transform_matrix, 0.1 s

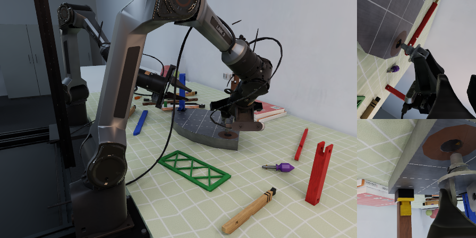R 401 -135 95, 25 70 -67, -93 38 5, 28. L 313 -23 150, 79 -53 -32, 46 16 87, 23. Camera -46 -676 337, 42 84 -34, 89 -45 0
right matrix: -0.284 -0.926 0.250 0.401 -0.609 0.376 0.698 -0.135 -0.741 0.046 -0.670 0.095; gripper: 0.028
left matrix: 0.413 0.459 0.786 0.313 0.833 0.158 -0.530 -0.023 -0.367 0.874 -0.318 0.150; gripper: 0.023

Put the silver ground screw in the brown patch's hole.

right matrix: -0.280 -0.927 0.250 0.402 -0.610 0.373 0.699 -0.136 -0.741 0.044 -0.670 0.094; gripper: 0.000
left matrix: 0.411 0.460 0.787 0.315 0.834 0.158 -0.528 -0.025 -0.368 0.873 -0.319 0.148
